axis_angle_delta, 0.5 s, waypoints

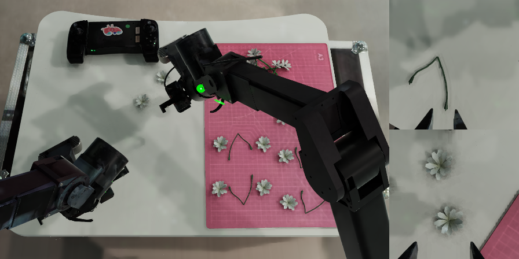R 458 -5 56, 39 26 -88, 55 -84 0, 42. L 230 188 57, 29 17 -94, 50 -87 0, 17. Camera 0 -4 845, 42 -2 -91, -2 -100 1

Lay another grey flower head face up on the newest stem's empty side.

right position: 1.2 0.3 -4.4; rotation: -0.72 -0.09 -0.69 0.5; gripper: 4.3
left position: 0.0 0.0 0.0; rotation: -0.97 0.25 -0.02 0.1; gripper: 1.8
